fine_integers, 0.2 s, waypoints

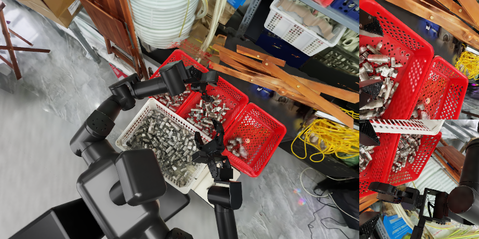R 403 50 250, 34 88 -33, 73 -2 69, 78. L 559 146 154, 43 -48 -76, -74 -67 0, 43. Camera 198 -39 1254, 12 16 -98, 80 -60 0
40269,5032,25000,-12735,-20341,-16637,7802,55931,14614,15376,24794,-11034,9048,4340

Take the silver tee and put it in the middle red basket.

done
